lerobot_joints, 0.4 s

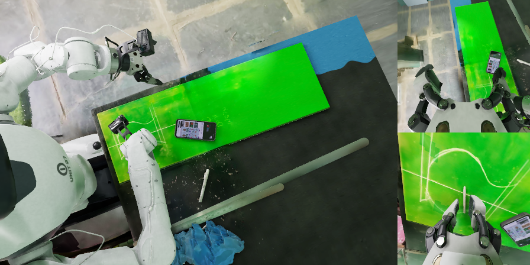R joints -9 -77 -11 -95 -24 -26 63, 285 74 22, -10 25 -96, 92 39 0, 23. L joints 70 -54 -86 -136 57 23 -82, 456 244 273, 81 -11 -58, -14 -99 0, 120. Camera 451 -128 1162, 5 13 -99, 94 -34 1
{"right_j1.pos": -8.5, "right_j2.pos": -76.9, "right_j3.pos": -11.4, "right_j4.pos": -94.9, "right_j5.pos": -24.2, "right_j6.pos": -25.7, "right_j7.pos": 63.3, "right_grip.pos": 19, "left_j1.pos": 69.7, "left_j2.pos": -53.7, "left_j3.pos": -85.7, "left_j4.pos": -135.7, "left_j5.pos": 57.3, "left_j6.pos": 23.4, "left_j7.pos": -81.7, "left_grip.pos": 100}

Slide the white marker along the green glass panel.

{"right_j1.pos": -8.9, "right_j2.pos": -76.9, "right_j3.pos": -11.5, "right_j4.pos": -94.4, "right_j5.pos": -24.5, "right_j6.pos": -25.8, "right_j7.pos": 63.0, "right_grip.pos": 20, "left_j1.pos": 69.7, "left_j2.pos": -53.7, "left_j3.pos": -85.7, "left_j4.pos": -135.7, "left_j5.pos": 57.3, "left_j6.pos": 23.4, "left_j7.pos": -81.7, "left_grip.pos": 100}
